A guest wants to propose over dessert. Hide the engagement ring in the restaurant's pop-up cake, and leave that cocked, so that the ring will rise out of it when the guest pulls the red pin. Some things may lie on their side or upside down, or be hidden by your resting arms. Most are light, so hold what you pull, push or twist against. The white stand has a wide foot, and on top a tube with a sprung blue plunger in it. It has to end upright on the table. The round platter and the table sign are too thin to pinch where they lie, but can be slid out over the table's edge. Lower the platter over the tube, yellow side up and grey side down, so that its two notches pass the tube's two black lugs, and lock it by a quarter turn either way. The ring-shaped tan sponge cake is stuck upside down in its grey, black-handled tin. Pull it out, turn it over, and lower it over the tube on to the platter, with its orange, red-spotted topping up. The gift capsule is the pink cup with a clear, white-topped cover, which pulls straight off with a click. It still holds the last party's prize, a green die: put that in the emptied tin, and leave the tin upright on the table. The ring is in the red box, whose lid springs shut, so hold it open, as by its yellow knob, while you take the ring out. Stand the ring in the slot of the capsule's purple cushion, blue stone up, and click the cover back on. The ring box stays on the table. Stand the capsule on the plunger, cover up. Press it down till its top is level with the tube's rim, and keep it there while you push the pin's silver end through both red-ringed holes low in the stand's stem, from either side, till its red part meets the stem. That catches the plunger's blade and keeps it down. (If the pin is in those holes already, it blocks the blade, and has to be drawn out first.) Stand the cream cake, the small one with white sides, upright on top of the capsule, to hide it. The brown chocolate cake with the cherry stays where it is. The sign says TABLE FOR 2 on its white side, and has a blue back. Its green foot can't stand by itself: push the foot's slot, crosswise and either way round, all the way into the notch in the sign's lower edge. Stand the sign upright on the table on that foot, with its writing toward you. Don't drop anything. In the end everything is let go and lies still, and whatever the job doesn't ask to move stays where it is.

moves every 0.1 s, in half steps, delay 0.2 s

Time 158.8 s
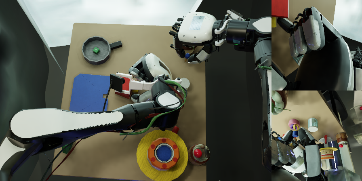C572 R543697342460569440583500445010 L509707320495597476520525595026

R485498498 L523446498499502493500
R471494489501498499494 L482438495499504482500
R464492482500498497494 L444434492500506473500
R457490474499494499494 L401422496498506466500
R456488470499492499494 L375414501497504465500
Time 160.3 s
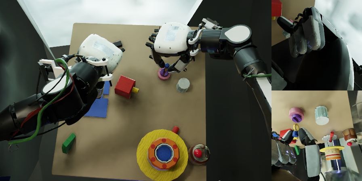C572 R528700336464569437586497448010 L483675316534590472537514592026

R499504499
R499504499
R499504499
hold
hold
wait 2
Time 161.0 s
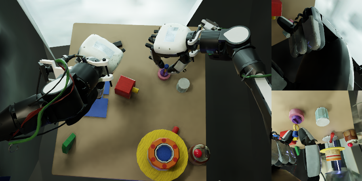C572 R528701335464569437586497448010 L484675315534590472537514592026

hold
R501504499
R503508497
R502514496
R499516499
R499510499
R499510499
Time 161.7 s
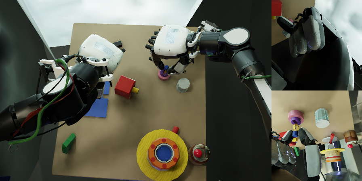C572 R528703335464569437586497449010 L484675315534590472537514592026

R499510499
R499514499
R500518500
R500512500
R499512501
